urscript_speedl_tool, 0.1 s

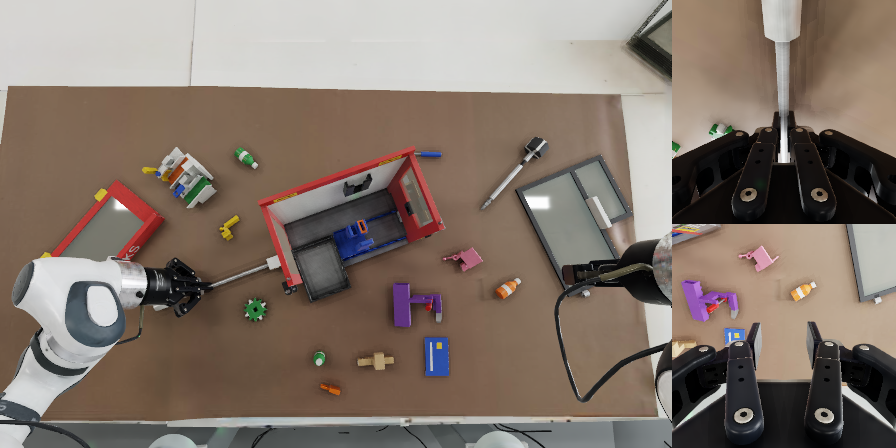R 380 550 7, 0 100 0, 100 0 6, 40. L -283 868 -22, 53 84 -4, -33 25 91, 8. Camera 890, 2 99 14, 100 -2 0

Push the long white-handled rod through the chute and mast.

speedl(in_tool([0.000, 0.000, 0.000, 0.00, 0.00, 0.00]), a=5) # right
rq_move(139) # right
speedl(in_tool([-0.023, 0.000, 0.013, 0.00, 0.00, 0.00]), a=5) # left
rq_move(255) # left
